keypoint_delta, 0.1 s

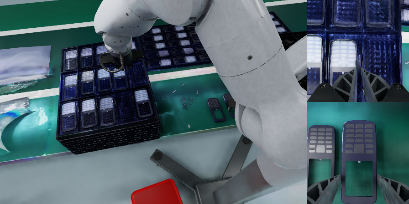R 340 725 451, -5 97 24, 99 1 17, 51. L -110 572 526, -5 97 26, 98 -1 20, 8. Camera 762, -1 83 56, 100 1 0

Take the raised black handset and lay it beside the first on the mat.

R501499501515501504487500500 L500500500496500499504500501
